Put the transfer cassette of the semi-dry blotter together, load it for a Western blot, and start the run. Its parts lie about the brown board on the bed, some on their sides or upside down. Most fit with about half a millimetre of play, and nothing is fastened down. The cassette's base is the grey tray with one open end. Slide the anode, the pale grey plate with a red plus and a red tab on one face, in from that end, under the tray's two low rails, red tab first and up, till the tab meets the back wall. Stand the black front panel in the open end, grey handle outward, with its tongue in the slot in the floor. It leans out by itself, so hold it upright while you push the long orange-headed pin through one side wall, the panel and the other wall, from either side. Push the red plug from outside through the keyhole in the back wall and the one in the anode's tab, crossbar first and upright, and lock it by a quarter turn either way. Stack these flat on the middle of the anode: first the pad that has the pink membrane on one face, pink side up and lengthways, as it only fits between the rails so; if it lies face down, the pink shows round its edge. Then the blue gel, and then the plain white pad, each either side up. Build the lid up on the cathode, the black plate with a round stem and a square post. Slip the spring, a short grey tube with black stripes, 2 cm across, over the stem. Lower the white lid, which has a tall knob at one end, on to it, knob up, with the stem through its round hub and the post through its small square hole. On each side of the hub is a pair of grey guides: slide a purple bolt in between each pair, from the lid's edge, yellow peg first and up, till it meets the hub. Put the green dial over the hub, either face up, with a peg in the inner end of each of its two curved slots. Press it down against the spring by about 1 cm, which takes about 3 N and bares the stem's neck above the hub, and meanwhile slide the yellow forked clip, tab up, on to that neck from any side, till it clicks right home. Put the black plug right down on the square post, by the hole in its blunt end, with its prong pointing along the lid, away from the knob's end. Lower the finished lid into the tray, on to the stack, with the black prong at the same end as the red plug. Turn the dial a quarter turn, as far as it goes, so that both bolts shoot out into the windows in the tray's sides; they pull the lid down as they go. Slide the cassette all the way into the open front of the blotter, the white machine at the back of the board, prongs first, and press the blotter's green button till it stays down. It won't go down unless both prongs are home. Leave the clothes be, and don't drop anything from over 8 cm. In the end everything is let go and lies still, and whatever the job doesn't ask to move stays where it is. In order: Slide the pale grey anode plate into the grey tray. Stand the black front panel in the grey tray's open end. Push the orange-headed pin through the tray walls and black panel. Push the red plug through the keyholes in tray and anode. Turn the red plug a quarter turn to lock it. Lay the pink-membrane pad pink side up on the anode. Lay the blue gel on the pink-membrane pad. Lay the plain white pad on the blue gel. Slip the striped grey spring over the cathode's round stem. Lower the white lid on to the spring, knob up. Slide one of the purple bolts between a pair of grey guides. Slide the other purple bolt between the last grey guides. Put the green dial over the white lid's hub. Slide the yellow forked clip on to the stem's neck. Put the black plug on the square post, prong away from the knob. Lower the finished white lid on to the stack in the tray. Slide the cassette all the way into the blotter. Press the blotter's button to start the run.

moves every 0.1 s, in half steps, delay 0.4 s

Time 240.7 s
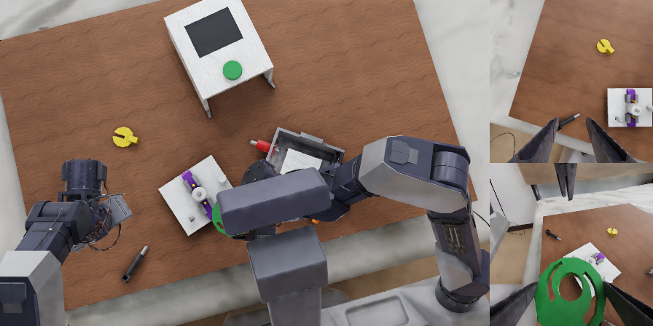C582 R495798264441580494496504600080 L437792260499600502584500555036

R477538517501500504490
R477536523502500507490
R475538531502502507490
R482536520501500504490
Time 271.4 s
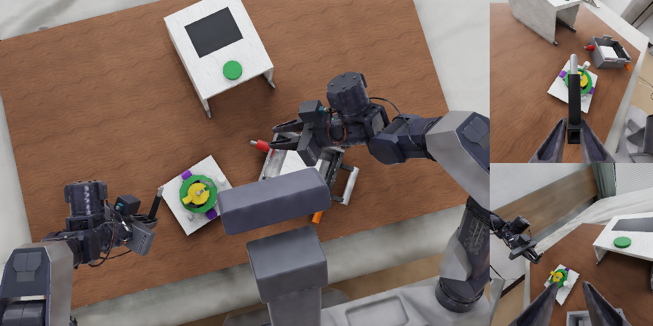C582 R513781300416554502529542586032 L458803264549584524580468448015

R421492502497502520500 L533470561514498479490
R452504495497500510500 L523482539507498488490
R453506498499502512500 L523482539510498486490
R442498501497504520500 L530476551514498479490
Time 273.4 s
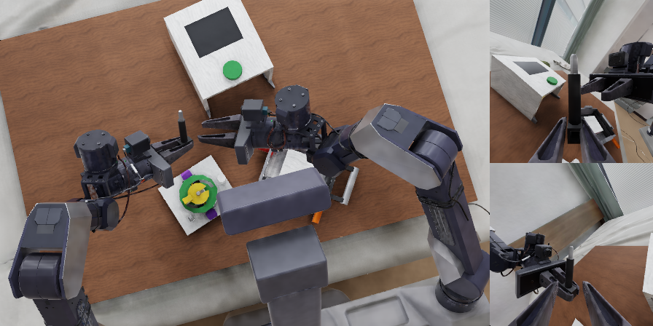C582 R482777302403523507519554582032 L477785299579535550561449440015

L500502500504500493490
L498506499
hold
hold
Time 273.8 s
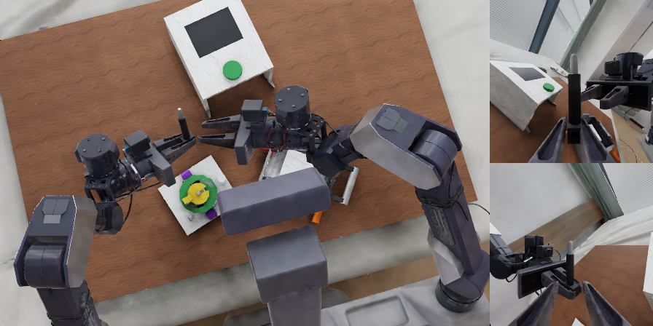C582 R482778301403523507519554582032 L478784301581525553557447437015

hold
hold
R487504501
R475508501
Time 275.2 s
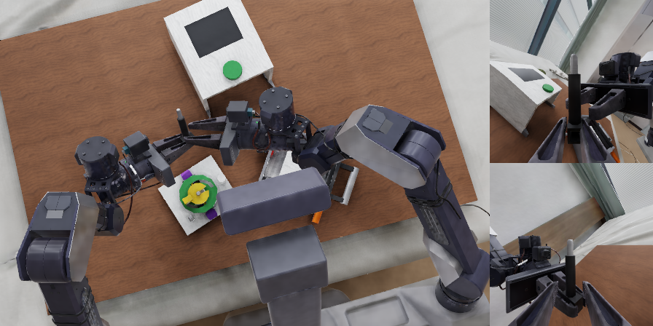C582 R476780301403523507519554582032 L478785301582522553556446437015

hold
hold
hold
R500500500501500498468
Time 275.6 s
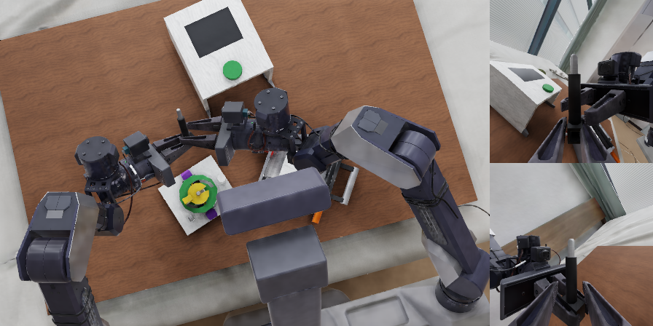C582 R474780301403522507518554582032 L478785301582522553556446437015

R500500500501500498468
R500498500500500500483
R500498500500500500488
R500498500500500500488
R500498500500500500488
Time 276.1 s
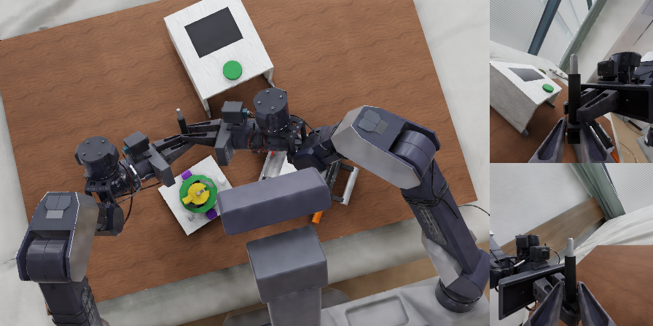C582 R474780301403523507519554582012 L478785301582522553556446437015

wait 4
L501500498500500500514
L500500500500500500512
L500500500500500500510
hold
hold
hold
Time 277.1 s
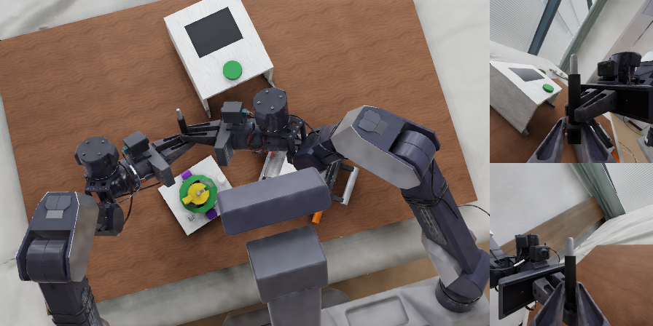C582 R474781301403523507519554582012 L478785301582522553556446437026

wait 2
L484494490
L468488479
L457486476498496501500
L458484478495494503500
R500492500507498496490 L458490472484490506500
R500486500515496490490 L457494468475486508500
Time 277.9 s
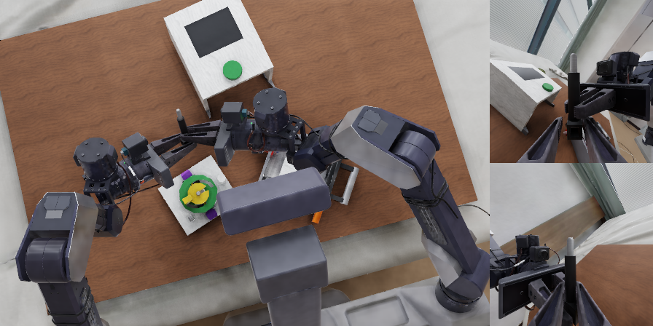C582 R474781301403523507519554582013 L476785298582522552555445437026

R499478496521494485490 L451496458471484509500
R498476491524494481490 L447496451471484509500
R498480491515496490490 L461496467482490506500
R497484489515494490490 L461496467484490506500
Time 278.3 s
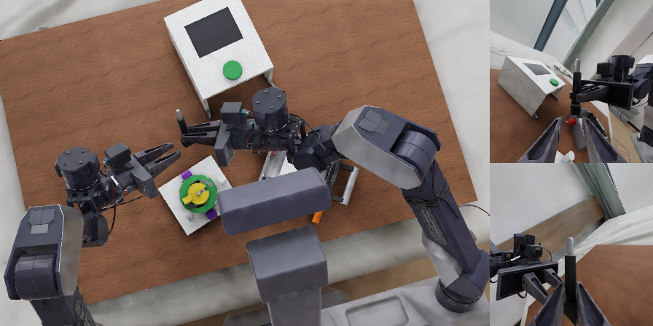C582 R474780301404527507520549585012 L468784293578531554560440447026

R498496485521494483490 L455504453478490506500
R496494482516494488490 L460502458482490506500
R496496478516494488490 L459502460482488506500
R497504479521494483490 L453506450478488506500
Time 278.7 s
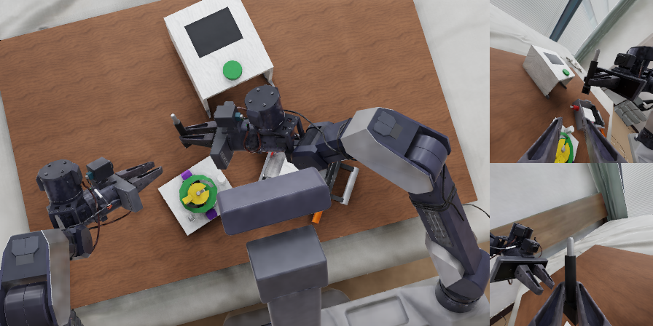C582 R474778300407535508521536591012 L461785286573543553566435462026

R496502478516492486490 L460504458482490506500
R495508472517492484490 L458504462480488507500
R496516468522492479490 L454508455473486509500
R494512469514494487490 L465504468481488507500
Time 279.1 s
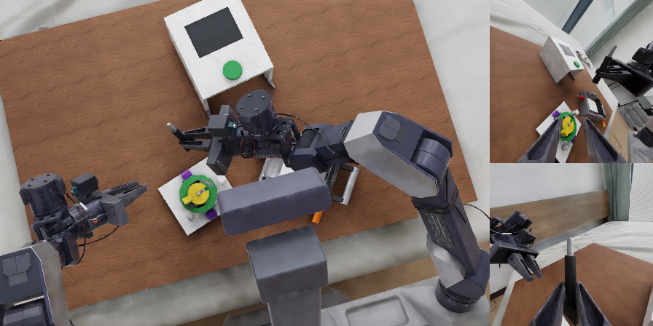C582 R473778297411544511521520596012 L453787277568553550570433477026

R492516469516494486490 L470504473481488507500
R495528464524492480490 L466508466473488507500
R493534448525488476490 L470506471473486507500
R492538446523488475490 L477502484478486506500
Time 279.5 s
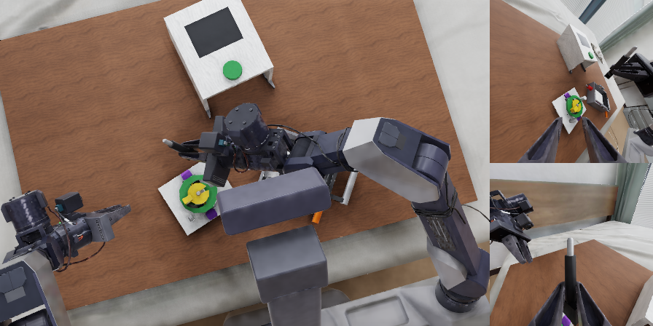C582 R473779292416553513518505598012 L445789267562564545574433494026

R492544446525488476490 L492498492484492506500
R491544448527490476490 L497498497486494505500
R492548446526490474490 L500496500493498502500
R492550446525488476490 L502496501
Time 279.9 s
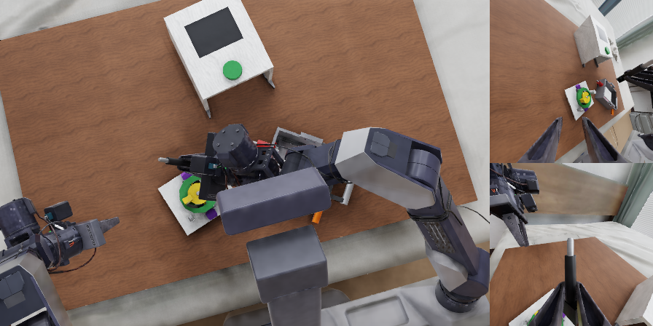C582 R472784285425563520512483598012 L440791261555575537577437514026

R493552448525488476490
R495556451526490474490
R492554452526490474490
R492554452525488476490
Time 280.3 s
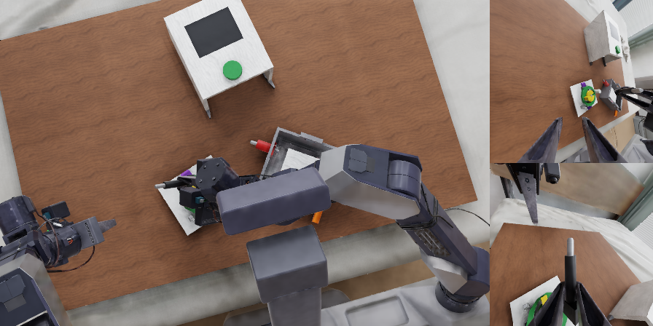C582 R471792277435570529502462593013 L439791261552578534577440520026

R495556457526488474490
R496554462525490476490
R497538474514494485490
R498536477514494485490
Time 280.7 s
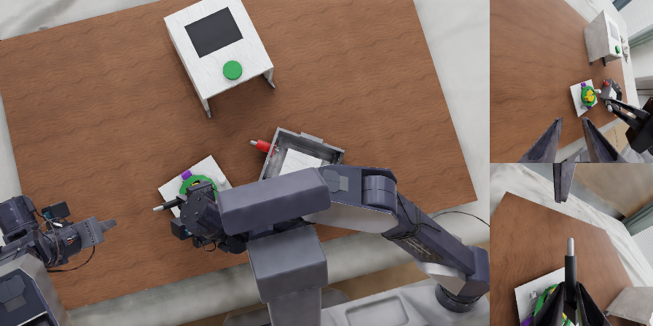C582 R470799271444573539490448585013 L439791261552578534577440520026

R500530485519494484490
R496530482516494486490
R500524485509496490490
R499522489506496491490
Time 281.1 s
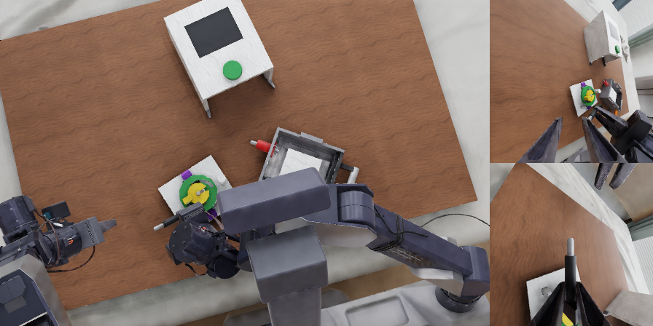C582 R470808265453574548477437574013 L439791261552578534577440520026

R500518494509496490490
R500518494511496490490
R500520492511496489490
R500522492511496489490
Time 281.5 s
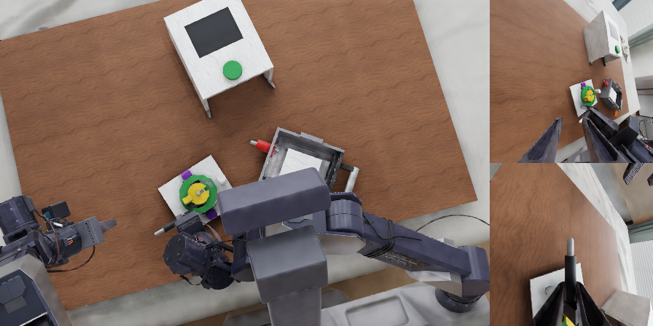C582 R470812263456573553470433568013 L439791261552578534578440520026

R500520494511494490490
R502516494506496493490
R501510496
R501504498
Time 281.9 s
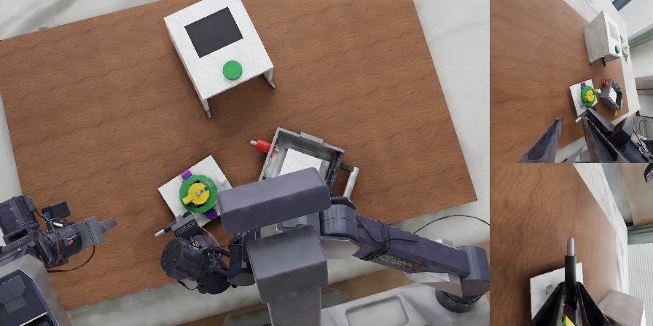C582 R469814263460571558464430561013 L439791261552578534578440520026

hold
hold
hold
hold
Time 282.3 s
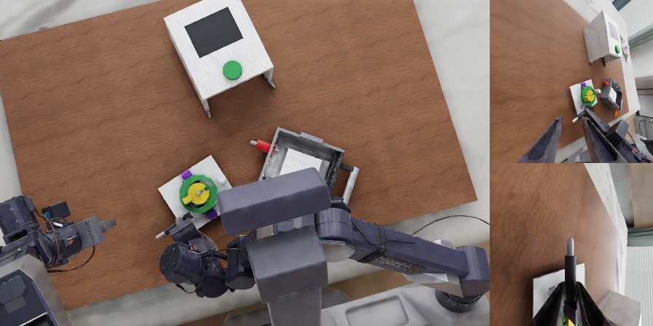C582 R469815263461570559462429559013 L439791261552578534578440520026

R504506501499502498490
R506508502497504495490
R504508501
R502506501
R502508501
R501508502
R499506502
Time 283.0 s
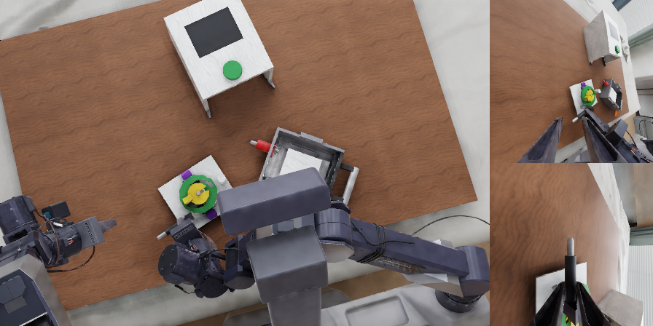C582 R470816262463572559461430560013 L439791261552578534578440520026

R501504502
hold
hold
hold
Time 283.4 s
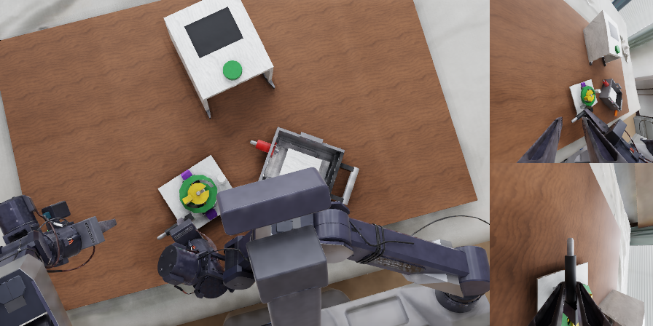C582 R470817262463572559460430560013 L439791261552578534578440520026

hold
hold
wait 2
R498500499
R498502499
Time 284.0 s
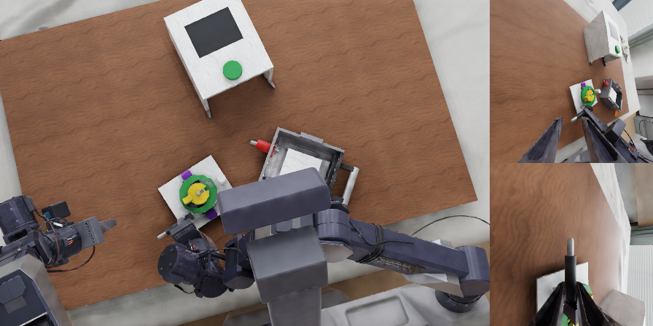C582 R470817262464572559461430560013 L439791261552578534578440520026

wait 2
R500502500
R500504500
R500506500
R500506500
R500508500
R500510500
R501512498
R501512498
